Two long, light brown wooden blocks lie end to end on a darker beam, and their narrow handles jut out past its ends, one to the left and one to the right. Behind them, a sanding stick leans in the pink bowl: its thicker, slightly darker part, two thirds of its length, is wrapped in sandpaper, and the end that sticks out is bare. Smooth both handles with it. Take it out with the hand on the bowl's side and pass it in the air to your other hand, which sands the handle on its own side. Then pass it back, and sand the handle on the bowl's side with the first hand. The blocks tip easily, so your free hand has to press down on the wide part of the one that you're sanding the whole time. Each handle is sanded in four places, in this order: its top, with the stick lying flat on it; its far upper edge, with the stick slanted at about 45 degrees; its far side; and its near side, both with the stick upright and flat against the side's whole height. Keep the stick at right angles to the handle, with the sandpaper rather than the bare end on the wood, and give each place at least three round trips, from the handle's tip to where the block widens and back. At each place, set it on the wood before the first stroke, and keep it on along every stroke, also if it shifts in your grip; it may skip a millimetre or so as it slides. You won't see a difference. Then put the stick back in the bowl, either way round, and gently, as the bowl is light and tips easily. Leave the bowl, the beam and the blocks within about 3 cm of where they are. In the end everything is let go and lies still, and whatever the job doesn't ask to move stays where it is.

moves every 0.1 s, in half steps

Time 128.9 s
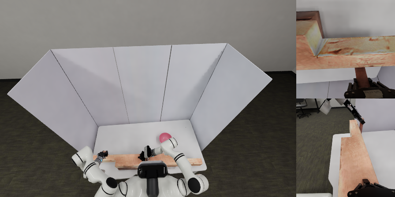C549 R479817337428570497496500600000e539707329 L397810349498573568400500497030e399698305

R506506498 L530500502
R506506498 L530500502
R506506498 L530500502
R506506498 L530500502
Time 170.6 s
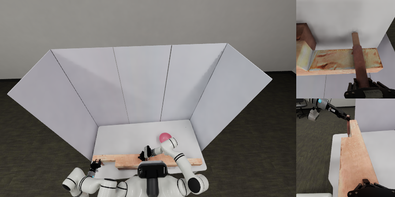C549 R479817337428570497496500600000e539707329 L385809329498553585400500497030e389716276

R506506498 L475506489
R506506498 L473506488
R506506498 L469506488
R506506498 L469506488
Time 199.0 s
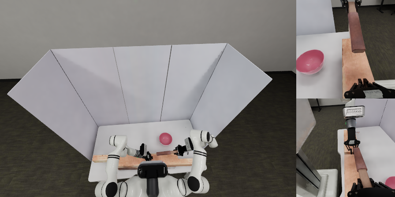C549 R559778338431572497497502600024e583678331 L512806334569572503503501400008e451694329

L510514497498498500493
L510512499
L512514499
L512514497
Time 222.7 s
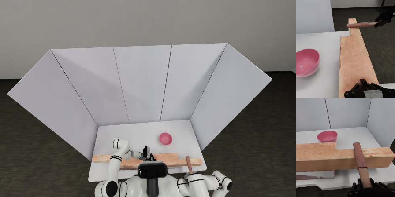C549 R599816302498568573600501502024e621730279 L520817333571570503504500400000e454705328

R534500500 L496504500
R532498500 L494504500
R522498501 L494504500
R522498501 L496504500
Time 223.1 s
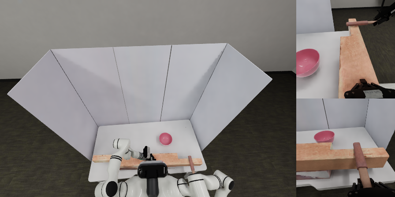C549 R604816302498568573600501502024e623728280 L520817333571570503504500400000e454705328

R528500500498498500490 L496504500
R534500500 L496504500
R534498502 L496504500
R532498502 L494504500
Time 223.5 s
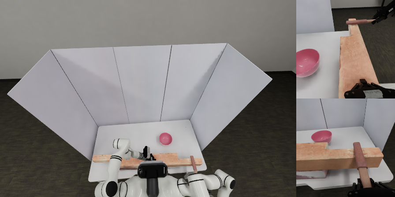C549 R610816302497569573600501503024e624726280 L520817333571570503504500400000e454705328

R532500502 L494504498
R532500500 L496504500
R532498500498500498490 L496504500
R522498497 L494504500
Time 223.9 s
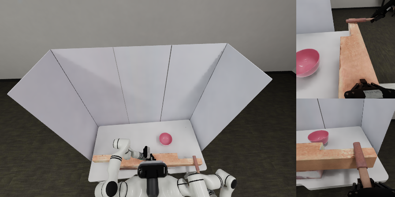C549 R615816303498569572600501503024e625724281 L520817333571570503504500400000e454705328

R524500499 L494504500
R530500500 L496504500
R534498500 L496504500
R532498498 L494504500
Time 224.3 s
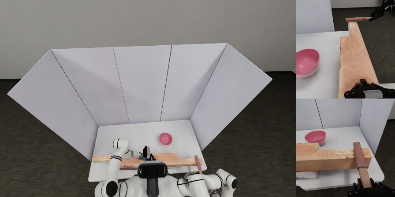C549 R620816303498569572600501503024e625722281 L520817333571570503504500400000e454705328

R532500498 L494504500
R532500496498498498490 L496504500
R532498498 L496504500
R534498498 L494504500
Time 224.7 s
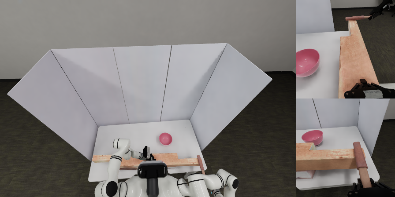C549 R626816303497569572600500503024e626721280 L520817333571570503504500400000e454705328

R522500497 L494504500
R498500496496500500490 L496504500
R480498495 L496504500
R486498497 L494504500
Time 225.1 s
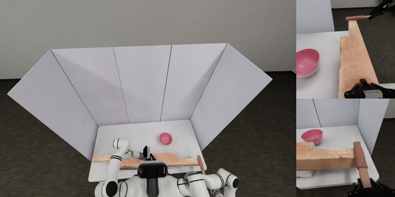C549 R626816303497570571600500503024e626721281 L520817333571570503504500400000e454705328

R484498497 L494504500
R478498499 L496504500
R474500499 L496504500
R472500500 L494504500
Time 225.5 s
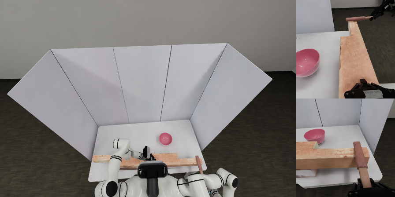C549 R621816302497571571600500504024e626721282 L520817333571570503504500400000e454705328

R470500500498500500490 L494504500
R472500500 L496504500
R472500500 L496504500
R478500499 L494504500
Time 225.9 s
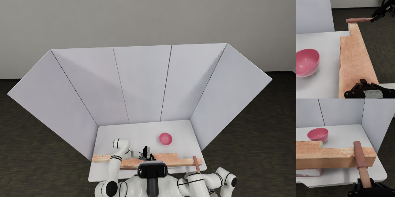C549 R615816302497571570600500504024e625722283 L520817333571570503504500400000e454705328

R478500499 L494504500
R476498499 L496504500
R470500500 L496504500
R472500500 L494504500
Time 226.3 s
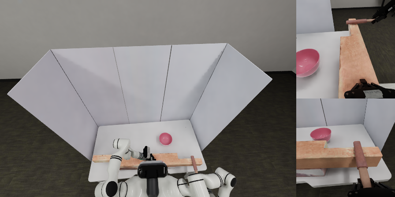C549 R610816302497571570600500504024e624724283 L520817333571570503504500400000e454705328

R472500498 L494504500
R472500498498502500490 L496504500
R472500498 L496504500
R478500499 L494504500
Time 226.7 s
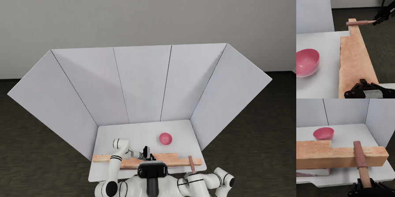C549 R604816302498572569600500503024e623725283 L520817333571570503504500400000e454705328

R478500499 L494504500
R474500499 L496504500
R470500498 L496504500
R472500496 L494504500
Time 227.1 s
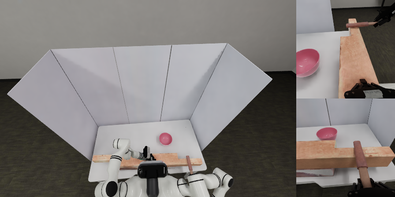C549 R599816302498572570600500504024e622727283 L520817333571570503504500400000e454705328

R472500496 L494504500
R472500496 L496504500
R472500496 L496504500
R478500495 L494504500
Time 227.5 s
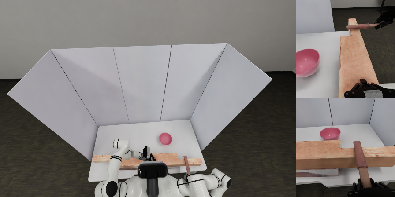C549 R592816302498572570600500504024e621731282 L520817333571570503504500400000e454705328

R478500495498500502490 L494504500
R476500497 L496504500
R472500500 L496504500
R470502498 L494504500
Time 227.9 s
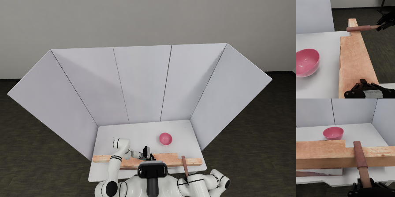C549 R588816302497572569600500504024e619733282 L520817333571570503504500400000e454705328

R470502496 L494504500
R472500496 L496504500
R472500496 L496504500
R478500497 L494504500
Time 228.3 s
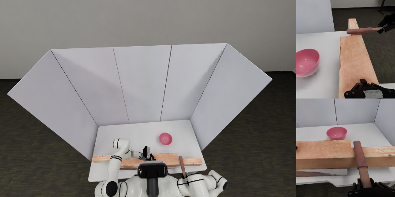C549 R581816302497572569600500504024e617736281 L520817333571570503504500400000e454705328

R500500496498502500490 L494504500
R522500497 L496504500
R534502500 L496504500
R536502500 L494504500
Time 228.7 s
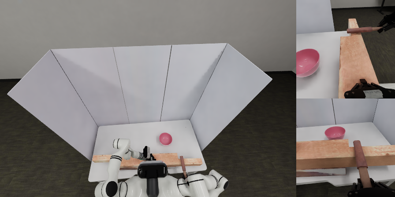C549 R585816301497573568600501503024e618735281 L520817333571570503504500400000e454705328

R534500500498500498490 L494504500
R534498502 L496504500
R534500502 L496504500
R526500501 L494504500
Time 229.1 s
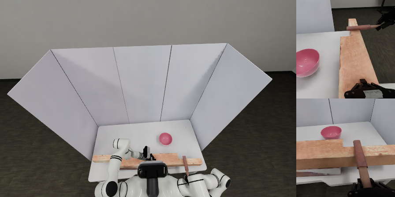C549 R590816302498574568600501502024e620731283 L520817333571570503504500400000e454705328

R526500501 L494504500
R530500500 L496504500
R534498500498498498490 L496504500
R534498502 L494504500
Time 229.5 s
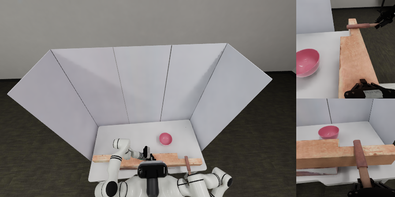C549 R596816301497574567600501503024e622728284 L520817333571570503504500400000e454705328

R534500504 L494504500
R534500502 L496504500
R532498500 L496504500
R534498500 L494504500
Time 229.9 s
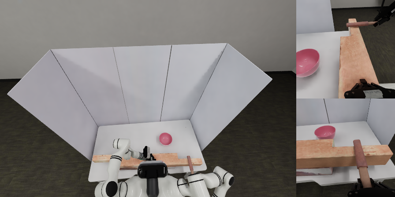C549 R602816302498574567600501503024e623725285 L520817333571570503504500400000e454705328

R524498501 L494504500
R524500501 L496504500
R526500501 L496504500
R532498502498500498490 L494504500
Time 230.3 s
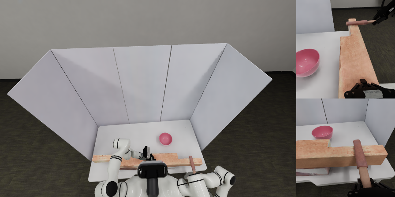C549 R606816302498574567600501503024e624723285 L520817333571570503504500400000e454705328

R534498502 L494504500
R534500502 L496504500
R534500500 L496504500
R532498500 L494504500
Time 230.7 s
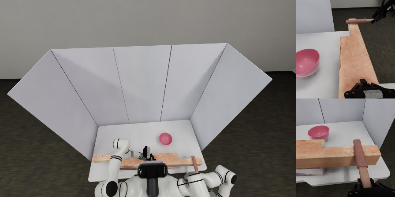C549 R613816302498575566600501502024e625720286 L520817333571570503504500400000e454705328

R534498500498498498490 L494504500
R522498499 L496504500
R524498501 L496504500
R528500500 L494504500
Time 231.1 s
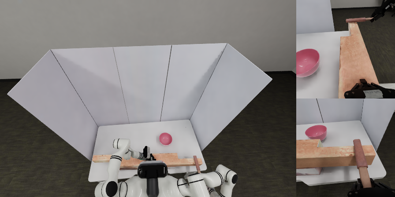C549 R617816302498575566600500503024e626719286 L520817333571570503504500400000e454705328

R534500500 L494504500
R532500500 L496504500
R532498498 L496504500
R534498498498500500490 L496504500
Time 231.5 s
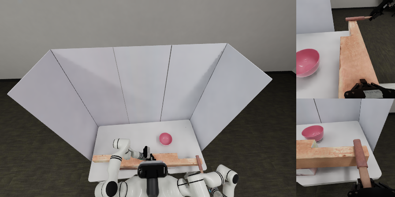C549 R623816303498575566600501503024e626717286 L520817333571570503504500400000e454705328

R534500498 L496504500
R534500498 L494504500
R522498497 L494504500
R498498496496500498490 L496504500
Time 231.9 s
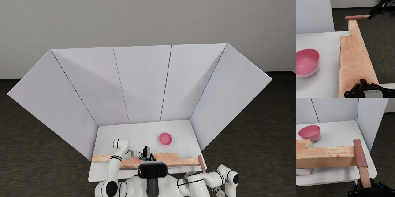C549 R628816303498576565600500503024e627716286 L520817333571570503504500400000e454705328

R480498497 L496504500
R486498499 L494504500
R486498497 L494504500
R478498499 L496504500
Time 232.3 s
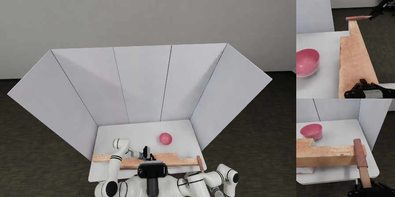C549 R624816302498577564600500503024e626716287 L520817333571570503504500400000e454705328

R472500500 L496504500
R472500500 L494504500
R472500498 L494504500
R472498500498500500490 L496504500
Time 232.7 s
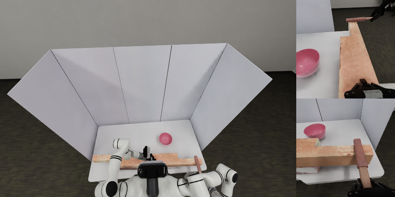C549 R618816302498577564600500503024e626717287 L520817333571570503504500400000e454705328

R472498500 L496504500
R480500501 L494504500
R480500499 L494504500
R474500499 L496504500
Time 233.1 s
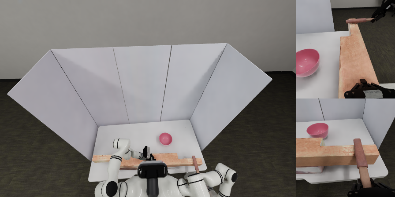C549 R613816302498577564600499504024e625718288 L520817333571570503504500400000e454705328

R470500498 L496504500
R472500498 L494504500
R472500498 L494504500
R472500496 L496504500
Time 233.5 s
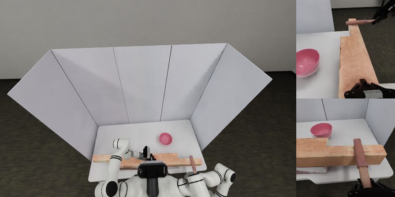C549 R606816302498577564600500504024e625720288 L520817333571570503504500400000e454705328

R472500496498502502490 L496504500
R480500497 L494504500
R478500499 L494504500
R474500499 L496504500
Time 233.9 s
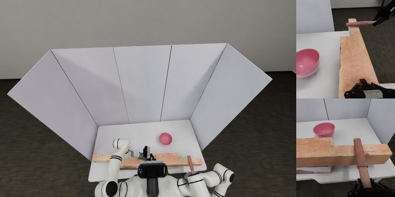C549 R601816302498578563600500504024e624722288 L520817333571570503504500400000e454705328

R470502496 L496504500
R472502496 L494504500
R472500496 L494504500
R472500496 L496504500
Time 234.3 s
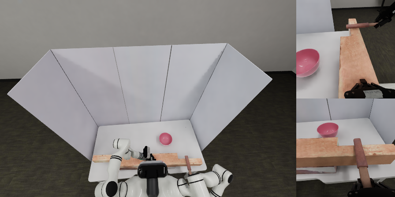C549 R595816302498577563600500504024e622725288 L520817333571570503504500400000e454705328

R472500494498500500490 L496504500
R478500495 L494504500
R478502497 L494504500
R476502497 L496504500
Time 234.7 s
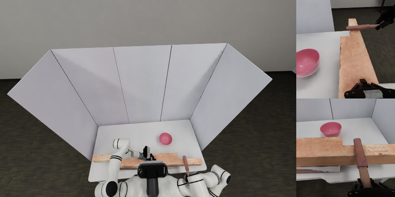C549 R590816302498578563600500504024e621728287 L520817333571570503504500400000e454705328

R472500496 L496504500
R472500496 L494504500
R470500496 L494504500
R470502494 L496504500
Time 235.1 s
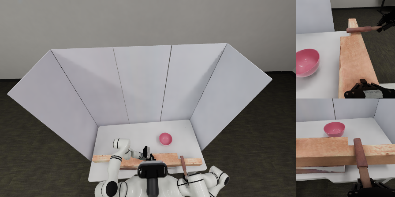C549 R584816302498578563600500504024e619732286 L520817333571570503504500400000e454705328

R470502494498502502490 L496504500
R478500495e486518503 L494504500
R502500496 L494504500
R520502499 L496504500
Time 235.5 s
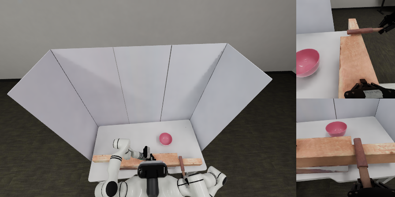C549 R582816301497578562600501503024e617734286 L520817333571570503504500400000e454705328

R532502502498500498490 L496504500
R534500502 L494504500
R536500502 L494504500
R536500502 L496504500
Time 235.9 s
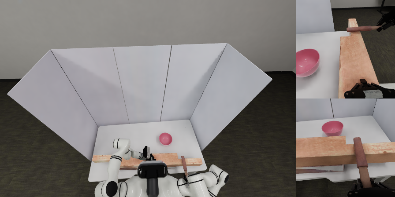C549 R587816301497579561600501503024e619730288 L520817333571570503504500400000e454705328

R534498502 L496504500
R526498501 L496504500
R526500501498498498490 L496504500
R530500502 L494504500
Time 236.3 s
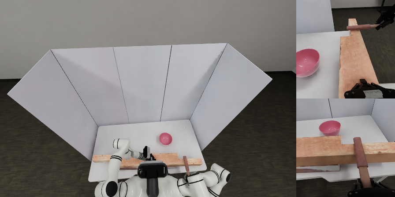C549 R592816301497580561600501503024e621726289 L520817333571570503504500400000e454705328

R536498502 L494504500
R536498502 L496504500
R534500502 L496504500
R534500502 L496504500
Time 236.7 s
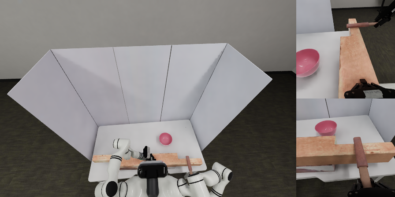C549 R599816301497580560600501503024e623723290 L520817333571570503504500400000e454705328

R532498502 L494504500
R534498502 L494504500
R524498501 L496504500
R524500501 L496504500
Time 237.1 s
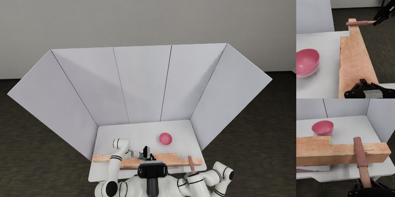C549 R604816302498580560600501503024e624720291 L520817333571570503504500400000e454705328

R528500502498500500490 L494504500
R534498502 L494504500
R534498502 L496504500
R532498502 L496504500
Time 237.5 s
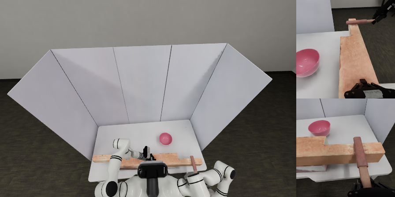C549 R610816302497580560600501503024e625717292 L520817333571570503504500400000e454705328

R532498502 L494504500
R534500502 L494504500
R534500502498500498490 L496504500
R524498501 L496504500
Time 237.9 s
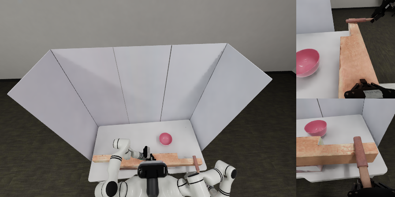C549 R615816302498581559600501503024e625715292 L520817333571570503504500400000e454705328

R522498501 L494504500
R524498499 L496504500
R524498499 L496504500
R522500499 L494504500
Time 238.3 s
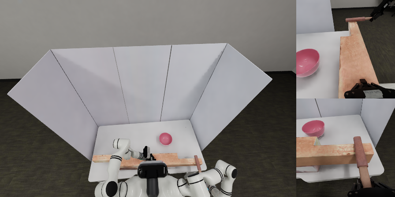C549 R619816303498581559600501503024e625714292 L520817333571570503504500400000e454705328

R520500497 L494504500
R520500497 L496504500
R518498497 L496504500
R516498497 L494504500
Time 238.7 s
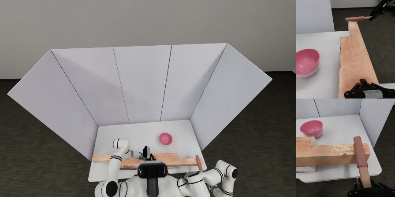C549 R622816303498581559600501503024e626713292 L520817333571570503504500400000e454705328

R516500497 L494504500
R514500497 L496504500
R514498497 L496504500
R512498497 L494504500
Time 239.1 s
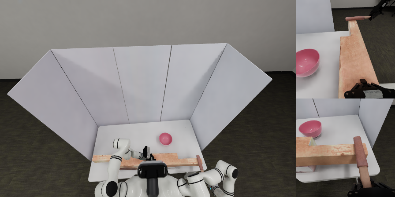C549 R624816303498581559600501503024e626713292 L520817333571570503504500400000e454705328

R512500497 L494504500
R510500497498500500490 L496504500
R510500497 L496504500
R510498499 L494504500
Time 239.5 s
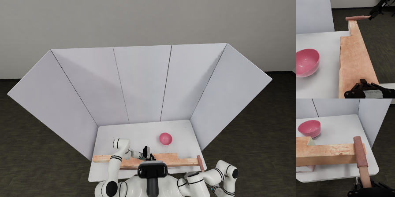C549 R625816303498581559600501503024e626713292 L520817333571570503504500400000e454705328

R512500499 L494504500
R512500499 L496504500
R510498499 L496504500
R510498497 L494504500
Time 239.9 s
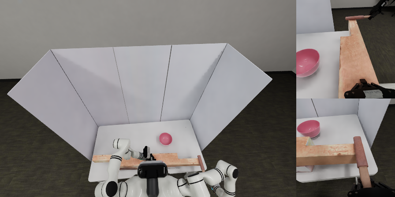C549 R627816303498581559600501503024e626712292 L520817333571570503504500400000e454705328

R510500497 L494504500
R510500497 L496504500
R508500496 L496504500
R506498496 L494504500
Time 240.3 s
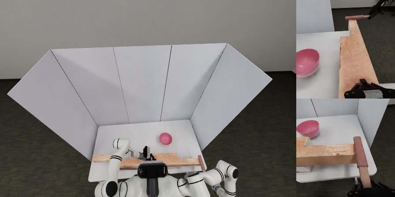C549 R628816303498581559600501503024e626712291 L520817333571570503504500400000e454705328

R504498496 L494504500
R504500496 L496504500
R504500496 L496504500
R504500496 L494504500
R502500498 L494504500
L496504500
L496504500
L494504500
L494504500
L496504500
L496504500
L494504500
R500488500496500500490 L494504500
